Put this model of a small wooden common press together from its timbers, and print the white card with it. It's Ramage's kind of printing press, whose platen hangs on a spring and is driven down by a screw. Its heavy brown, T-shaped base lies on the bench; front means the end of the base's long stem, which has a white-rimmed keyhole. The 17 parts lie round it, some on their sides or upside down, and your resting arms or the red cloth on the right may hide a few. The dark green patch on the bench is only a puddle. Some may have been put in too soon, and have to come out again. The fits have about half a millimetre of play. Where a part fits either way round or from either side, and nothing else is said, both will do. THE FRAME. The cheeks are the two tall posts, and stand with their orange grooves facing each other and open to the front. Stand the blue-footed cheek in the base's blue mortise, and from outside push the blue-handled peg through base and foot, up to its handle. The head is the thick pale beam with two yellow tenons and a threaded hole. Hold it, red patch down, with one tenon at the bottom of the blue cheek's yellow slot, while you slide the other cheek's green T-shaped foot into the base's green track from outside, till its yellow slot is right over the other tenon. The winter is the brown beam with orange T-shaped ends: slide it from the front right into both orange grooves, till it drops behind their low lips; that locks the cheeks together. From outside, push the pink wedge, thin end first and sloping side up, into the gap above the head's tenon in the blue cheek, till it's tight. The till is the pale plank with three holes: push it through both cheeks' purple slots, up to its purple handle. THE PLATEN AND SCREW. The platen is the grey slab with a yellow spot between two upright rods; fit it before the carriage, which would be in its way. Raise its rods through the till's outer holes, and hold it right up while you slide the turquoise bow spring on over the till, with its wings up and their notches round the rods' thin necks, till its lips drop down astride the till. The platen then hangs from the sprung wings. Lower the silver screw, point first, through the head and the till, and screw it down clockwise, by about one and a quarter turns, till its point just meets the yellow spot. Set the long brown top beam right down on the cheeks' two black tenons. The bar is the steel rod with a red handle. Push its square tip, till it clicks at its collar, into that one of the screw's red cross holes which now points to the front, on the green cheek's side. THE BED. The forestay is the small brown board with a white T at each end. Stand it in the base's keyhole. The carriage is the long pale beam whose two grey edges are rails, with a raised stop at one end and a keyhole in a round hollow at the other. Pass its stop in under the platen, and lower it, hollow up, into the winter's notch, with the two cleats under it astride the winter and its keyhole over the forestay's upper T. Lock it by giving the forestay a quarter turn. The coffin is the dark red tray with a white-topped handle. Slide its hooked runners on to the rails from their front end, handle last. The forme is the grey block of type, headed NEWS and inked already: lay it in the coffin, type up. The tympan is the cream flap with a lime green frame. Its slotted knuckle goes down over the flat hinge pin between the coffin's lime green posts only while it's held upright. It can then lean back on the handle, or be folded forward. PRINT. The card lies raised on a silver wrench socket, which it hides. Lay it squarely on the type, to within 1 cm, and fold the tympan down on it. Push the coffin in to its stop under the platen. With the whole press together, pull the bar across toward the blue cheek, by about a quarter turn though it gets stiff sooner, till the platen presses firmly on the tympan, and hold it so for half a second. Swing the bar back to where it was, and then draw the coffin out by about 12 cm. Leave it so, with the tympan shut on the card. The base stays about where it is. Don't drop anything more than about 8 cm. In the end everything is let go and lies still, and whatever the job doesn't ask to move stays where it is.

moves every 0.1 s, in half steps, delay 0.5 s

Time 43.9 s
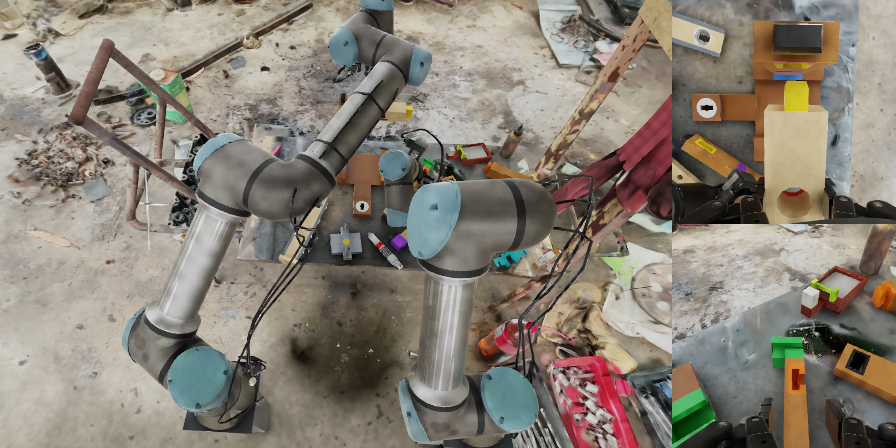C557 R573738451542574552578500437046 L538690469516599499506501600045

L496500500
L494500500
L492500500
L490500500
L490498500
L490498500502498500490
L490498500
L490496500
L490496502
L490496502
L492498502
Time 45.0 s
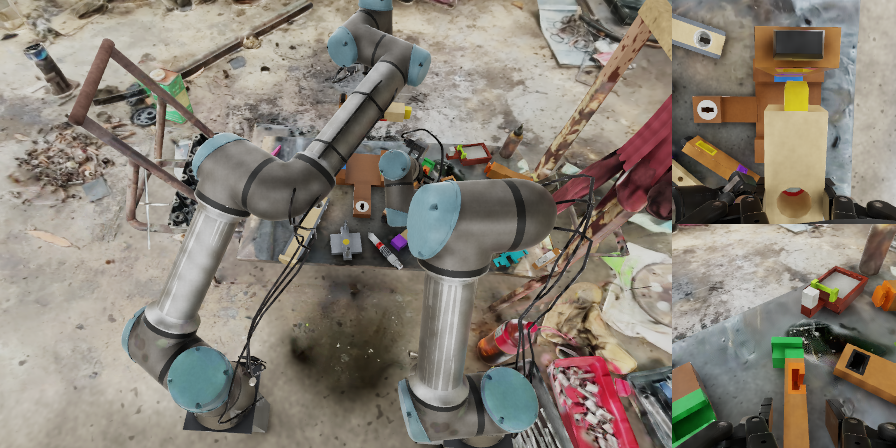C557 R573738451542574552578500437046 L537690469515599498506501600045

L492498502
L492498502
L492498500
L490498500
L492498500
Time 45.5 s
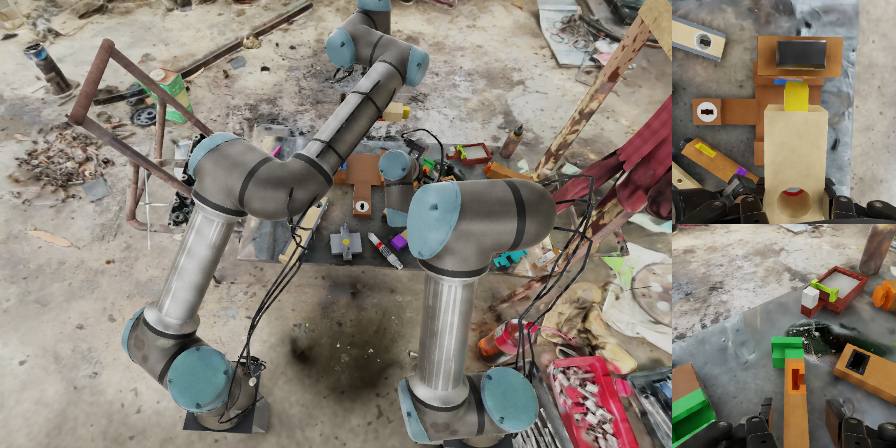C557 R573738451542574552578500437046 L535690469515599499505500600045

L492498502
L492498502
L492496502
L492496502
L492496502
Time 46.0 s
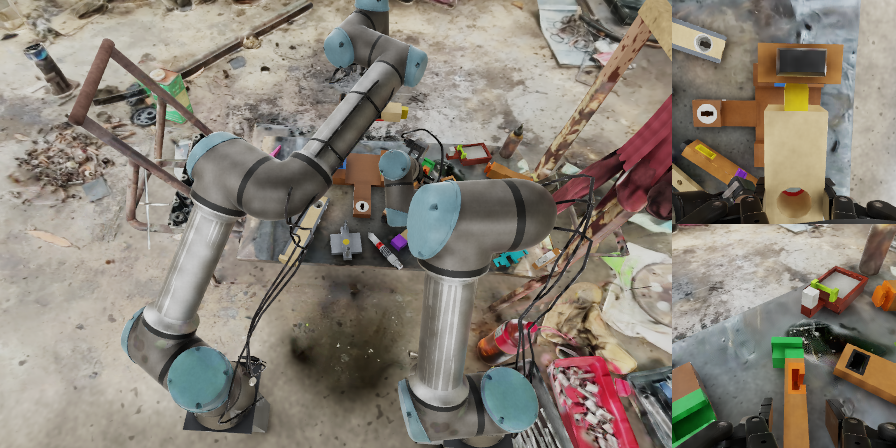C557 R573738451542574552578500437046 L534690469515599499505500600045

L490498500
L490498500
L490498500
L492498502
L492498502
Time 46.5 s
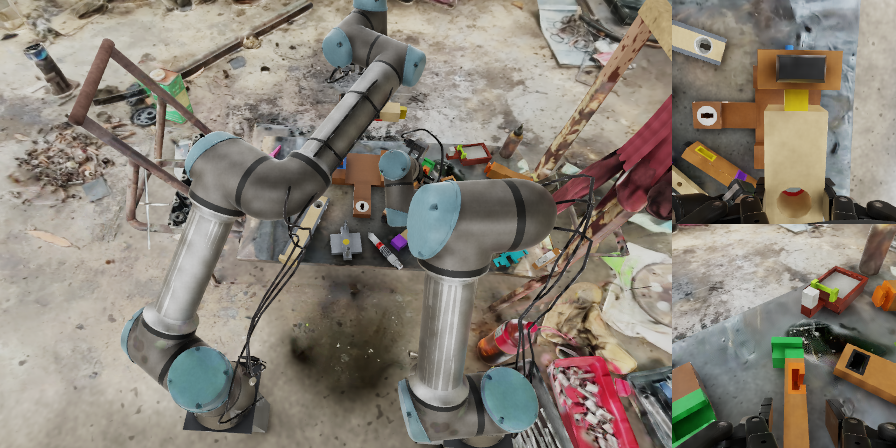C557 R573738451542574552578500437046 L533690469515599499505500600045

L492498502
L490498502
L490498500
L490498500
L492498500
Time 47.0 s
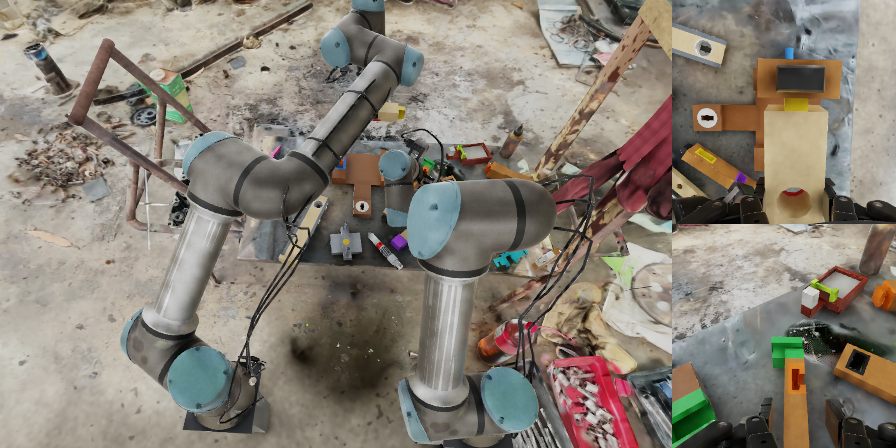C557 R573738451542574552578500437046 L532690469515599499505500600045

L494498500
L494498502
L492500502
L494500502
L496500500
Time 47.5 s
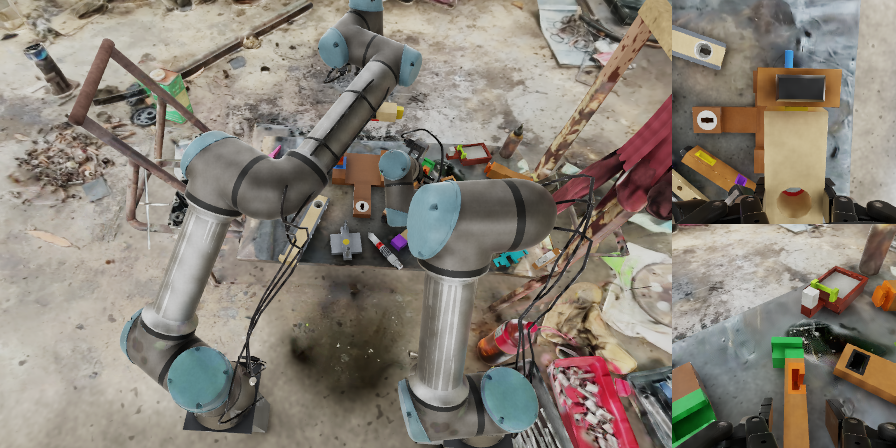C557 R573738451542574552578500437046 L531690469515599499505500600045

hold
hold
hold
hold
R504522508
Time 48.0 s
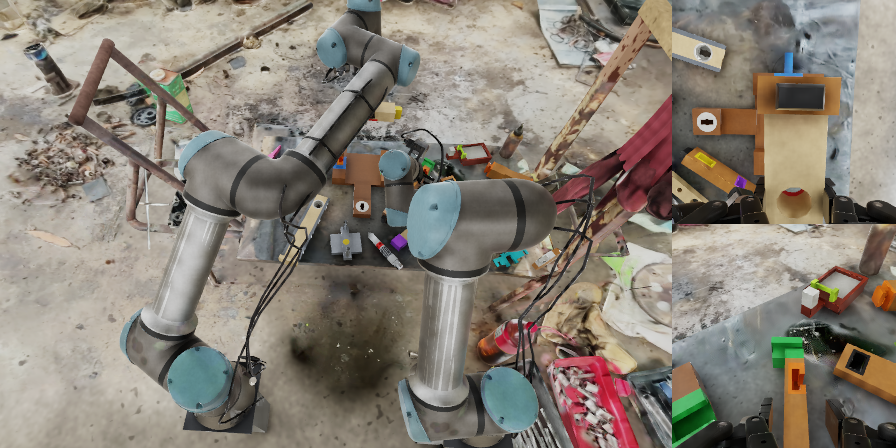C557 R573738451542574552578500437046 L530690469515599499505500600045

R509542518
R511560522
R513568523
R513564519
R511556516
R509542512
R506530508
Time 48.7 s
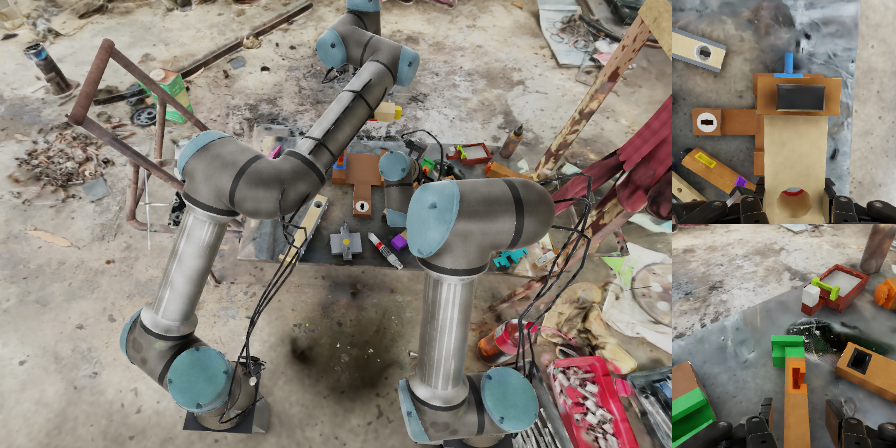C557 R573740452542574552578500437046 L530690469515599499505500600045

R504518506
R502510504
R502504502500500500460
R500502502500500500460
R500502502500500500460
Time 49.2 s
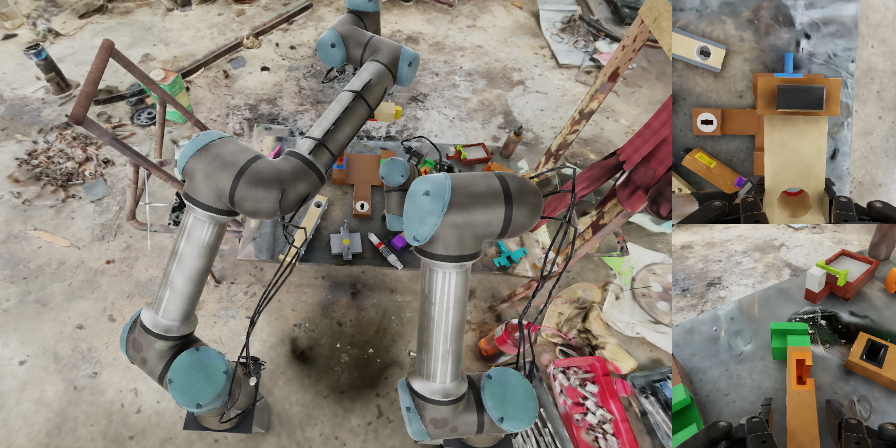C557 R575749455542574552578500437046 L530690469515599499505500600045

hold
R500500500500500500462
R500500500500500500478
R500500500500500500478
R500500500500500500477
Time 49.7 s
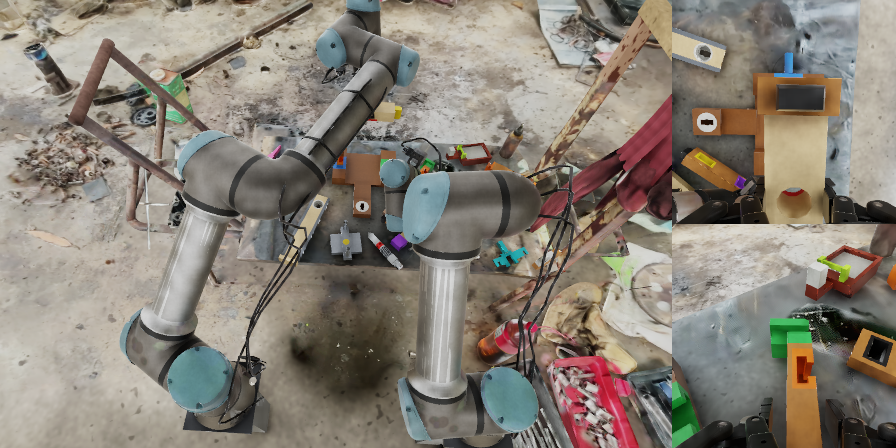C557 R575750455542574552578500437038 L530690469515599499505500600045

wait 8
R500472498502504504490
R500442498504508508490
R496428490509522522490
R493420484514534535490
R487426471520552551490
R484432461525564563490
R482436455527574573490
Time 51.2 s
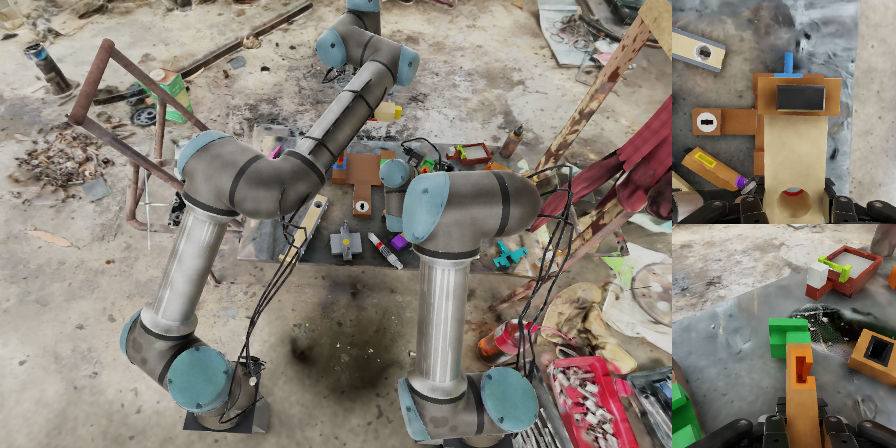C557 R575749455542574552578501437023 L530690469515599499505500600045

R482438453530580579490
R484438457530582581490
R488440462532584583490
R491440472532584583490
R493440480532584583490
